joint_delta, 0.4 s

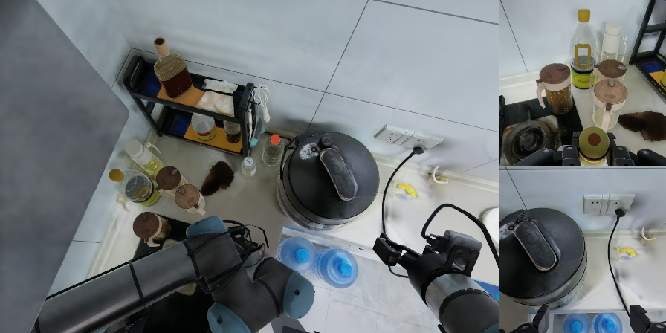R joints -72 -53 -113 -77 81 -163, 373 -370 427, 48 -2 -88, -2 -100 1, 87. L joints -138 -94 -106 -98 128 -310, 281 38 247, 21 68 -71, 95 -30 -1, 30. Camera 268 -62 1020, 30 8 -95, 26 -97 0

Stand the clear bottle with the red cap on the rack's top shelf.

L499510524469500499470
